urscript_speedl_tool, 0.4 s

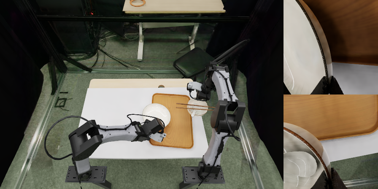R 313 830 530, -19 98 -1, 27 6 96, 5. L 26 914 391, 19 81 56, -42 58 -70, 7. Camera 979, -2 83 56, 100 3 0

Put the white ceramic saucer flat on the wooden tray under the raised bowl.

speedl(in_tool([0.000, 0.000, 0.000, 0.00, 0.00, 0.00]), a=5) # right
rq_move(255) # right
speedl(in_tool([0.054, -0.018, 0.058, 0.00, 0.25, 0.30]), a=5) # left
rq_move(255) # left
